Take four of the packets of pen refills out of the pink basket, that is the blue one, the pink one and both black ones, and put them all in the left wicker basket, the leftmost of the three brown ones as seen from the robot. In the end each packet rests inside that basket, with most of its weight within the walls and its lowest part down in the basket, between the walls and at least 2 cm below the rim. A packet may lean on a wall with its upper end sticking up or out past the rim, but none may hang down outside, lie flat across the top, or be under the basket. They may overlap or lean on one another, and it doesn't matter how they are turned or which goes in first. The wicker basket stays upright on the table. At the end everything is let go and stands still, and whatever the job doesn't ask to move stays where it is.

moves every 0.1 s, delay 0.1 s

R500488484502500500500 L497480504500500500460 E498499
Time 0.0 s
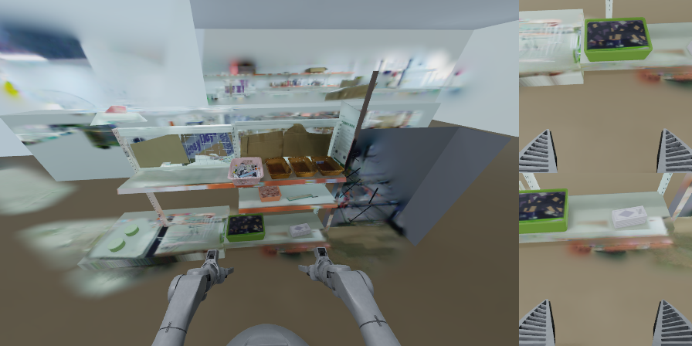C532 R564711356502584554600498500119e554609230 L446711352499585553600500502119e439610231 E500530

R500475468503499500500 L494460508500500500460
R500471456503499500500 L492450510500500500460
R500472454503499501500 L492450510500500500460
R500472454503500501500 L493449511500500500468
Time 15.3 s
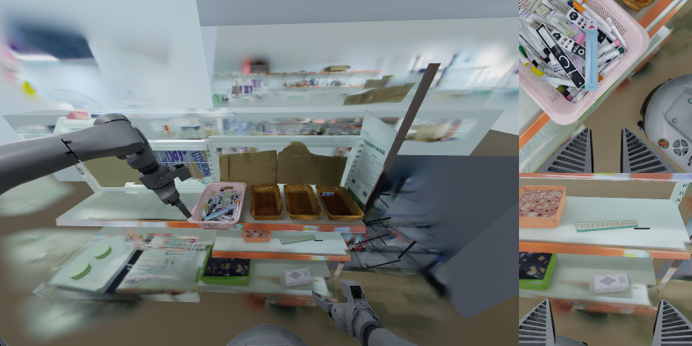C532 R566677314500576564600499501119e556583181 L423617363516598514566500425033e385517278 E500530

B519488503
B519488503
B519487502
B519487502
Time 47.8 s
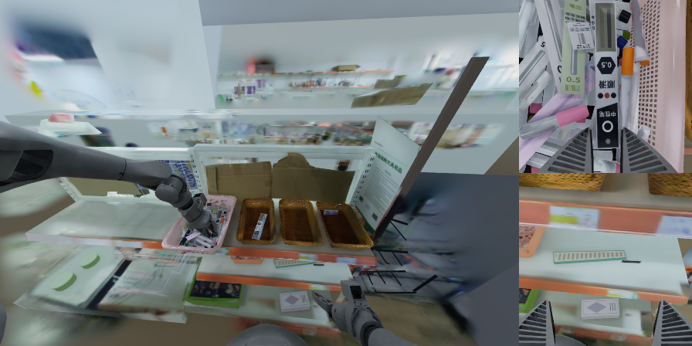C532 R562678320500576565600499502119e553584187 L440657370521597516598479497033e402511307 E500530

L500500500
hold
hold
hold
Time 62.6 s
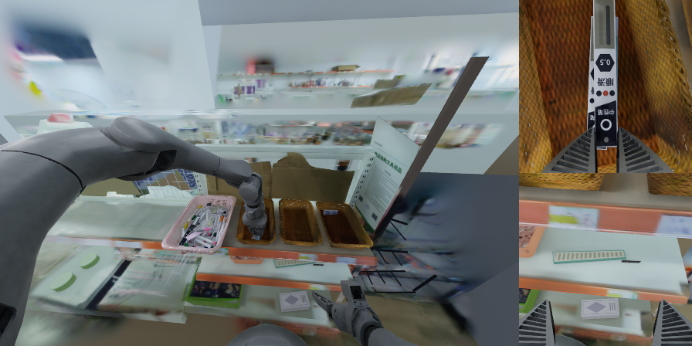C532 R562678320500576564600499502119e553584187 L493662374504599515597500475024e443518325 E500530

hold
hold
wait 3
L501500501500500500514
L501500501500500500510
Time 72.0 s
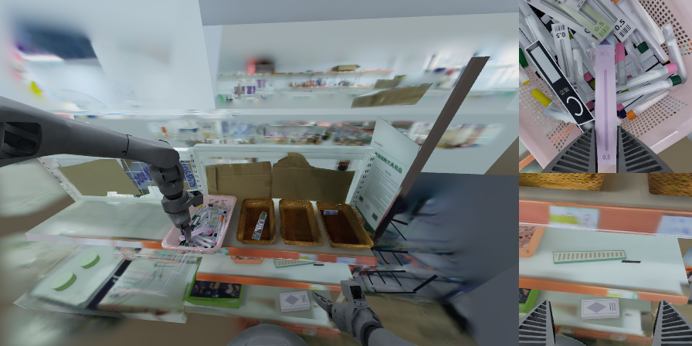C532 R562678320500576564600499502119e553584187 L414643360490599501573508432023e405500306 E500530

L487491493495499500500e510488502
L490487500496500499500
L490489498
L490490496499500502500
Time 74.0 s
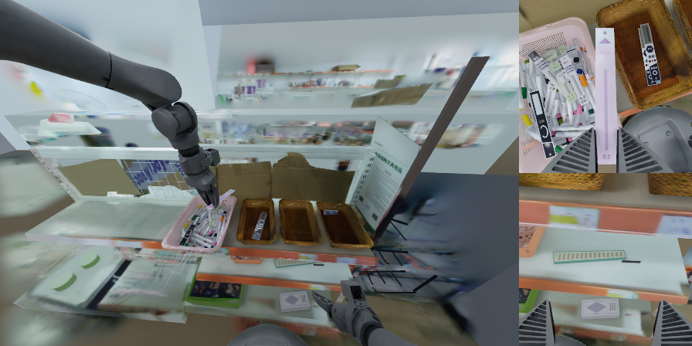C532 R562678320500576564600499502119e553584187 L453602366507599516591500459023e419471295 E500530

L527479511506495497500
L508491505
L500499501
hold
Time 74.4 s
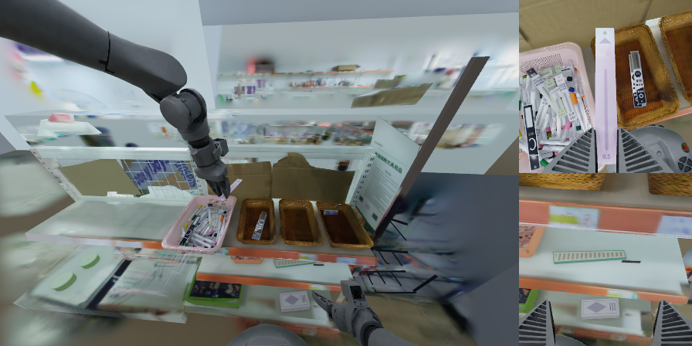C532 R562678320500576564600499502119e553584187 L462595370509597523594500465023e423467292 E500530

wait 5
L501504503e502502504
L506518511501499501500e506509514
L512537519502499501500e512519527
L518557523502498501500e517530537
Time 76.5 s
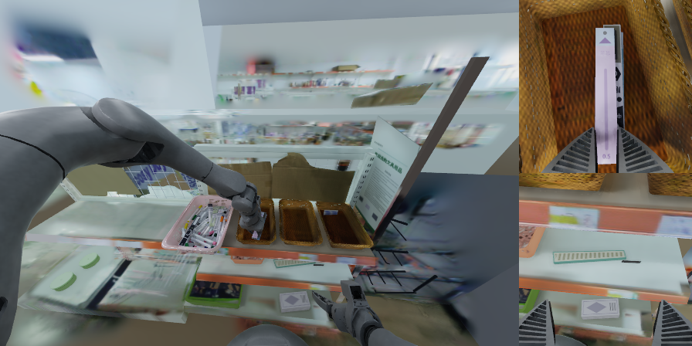C532 R562678320500576565600499502119e553584187 L491661376508595530597500474023e441511323 E500530

L501499502
L501499502
hold
hold
hold
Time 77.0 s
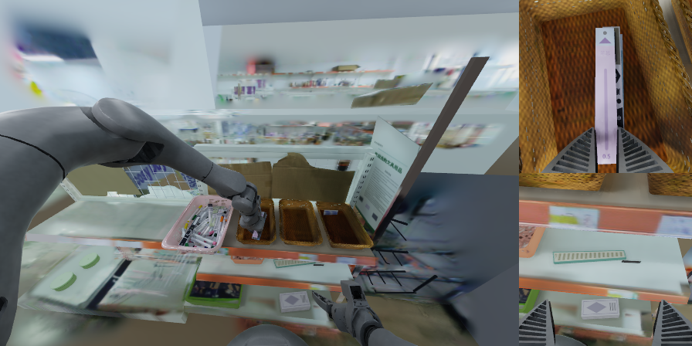C532 R562678320500576565600499502119e553584187 L491661377508595531597500474023e441511323 E500530

hold
L500501500500500500514
L500501500500500500514
L500500501500500500509
hold
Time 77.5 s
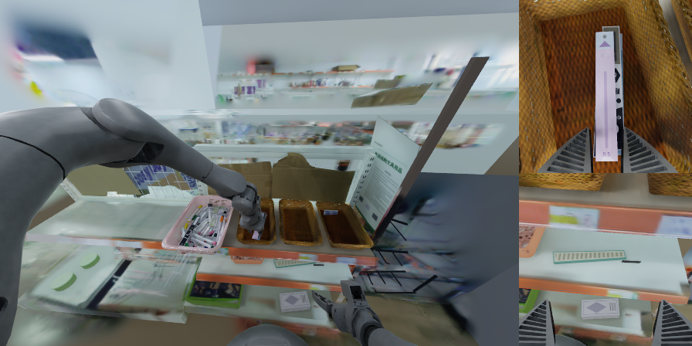C532 R562678320500576565600499502119e553584187 L491661377508595531597500474035e441511323 E500530

hold
hold
L500494499
L500488499
L500477498
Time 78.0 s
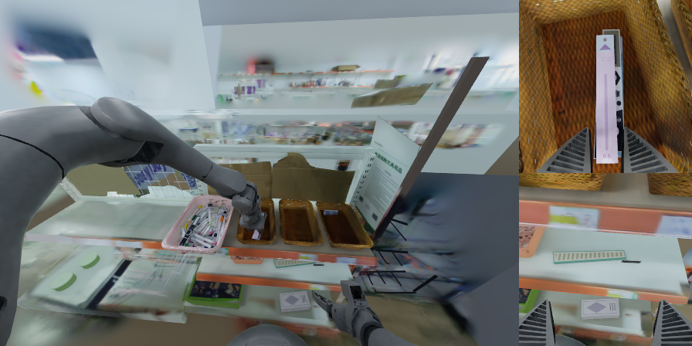C532 R562678320500576565600499502119e553584187 L492658378508595532596500474035e441509323 E500530

L499470497
L497460494
L496454492
L493452484
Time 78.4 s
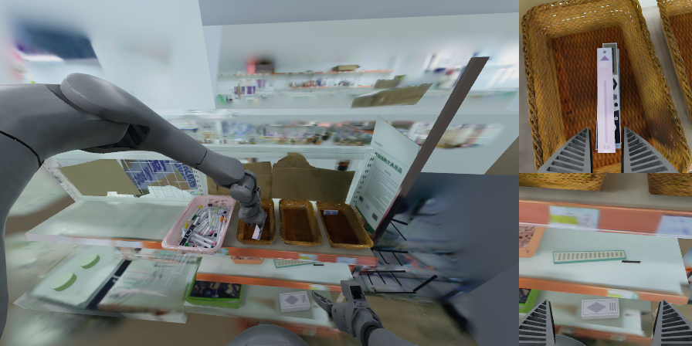C532 R562678320500576564600499502119e553584187 L491644376508595531596500474035e436500319 E500530

L489454476e469468480
L493472483e477483487
L497491493
L498500496
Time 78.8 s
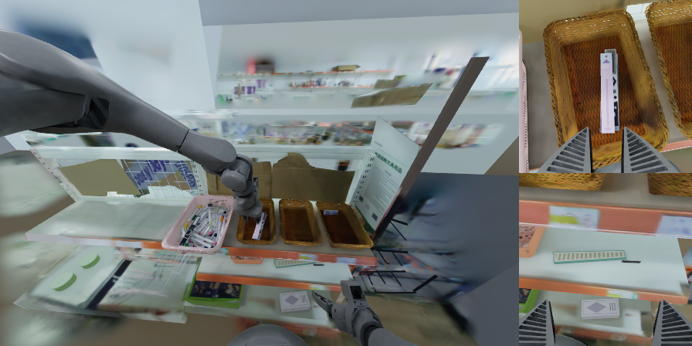C532 R562678320500576565600499502119e553584187 L489632371508594532596501474035e430492315 E500530

L499501496
L499501496
L499501496
L499501497
hold
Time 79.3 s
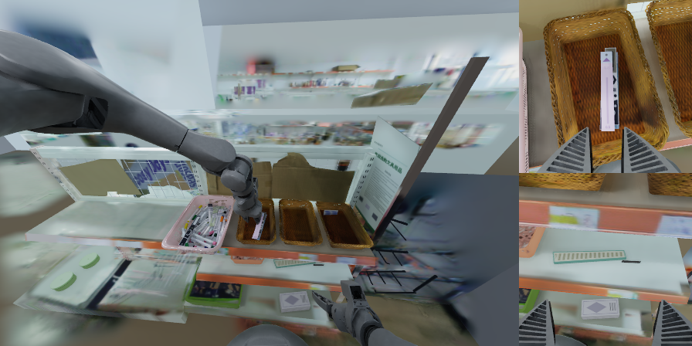C532 R562678320500576565600499502119e553584187 L489633370508595531597500474035e429492315 E500530

hold
hold
hold
hold
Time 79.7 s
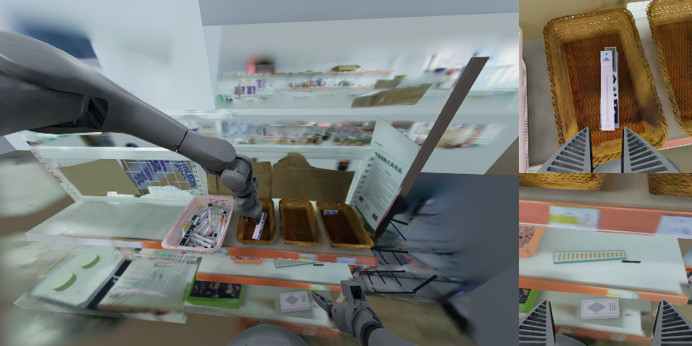C532 R562678320500576565600499502119e553584187 L489633370508595531597500474035e429492315 E500530

hold
hold
hold
hold
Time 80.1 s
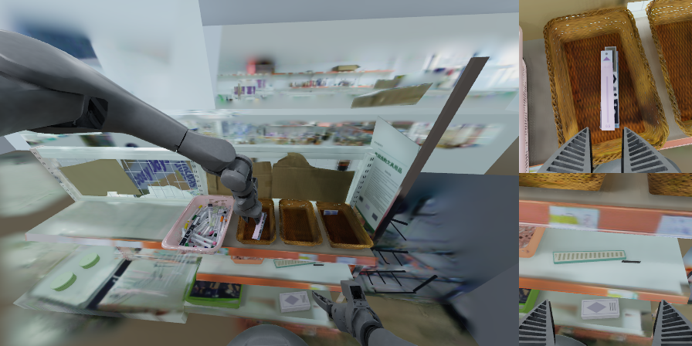C532 R562678320500576565600499502119e553584187 L489633370508595531597500474035e429492315 E500530

hold
hold
hold
hold
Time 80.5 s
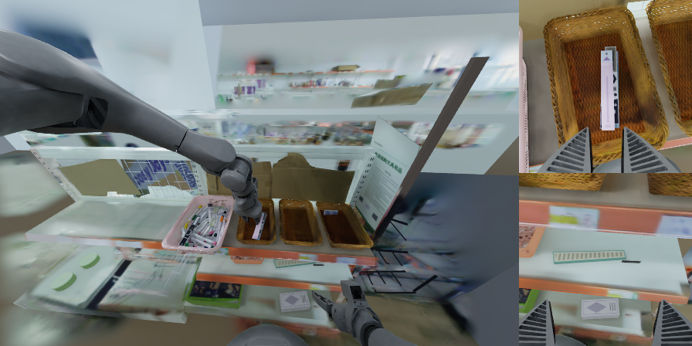C532 R562678320500576565600499502119e553584187 L489633370508595531597500474035e429492315 E500530

done
